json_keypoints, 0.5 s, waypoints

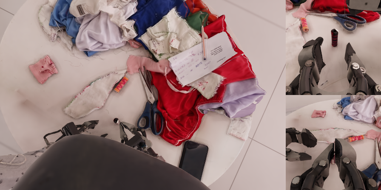R 247 97 114, 45 88 -11, 89 -46 0, 1. L 205 157 62, 83 -52 -22, -53 -85 1, 37. Camera 192 -1 1118, 16 8 -98, 42 -91 0
{"right": {"points": [192.7, -9.1, 127.2, 237.8, 101.8, 114.2, 256.3, 92.3, 114.1]}, "left": {"points": [105.9, 219.4, 88.9, 189.6, 132.7, 62.5, 220.2, 181.4, 62.1]}}

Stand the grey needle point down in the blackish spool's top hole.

{"right": {"points": [195.2, 6.9, 119.6, 240.8, 118.3, 116.5, 258.7, 109.2, 116.5]}, "left": {"points": [105.8, 219.4, 88.5, 189.5, 132.7, 62.2, 220.1, 181.4, 61.9]}}
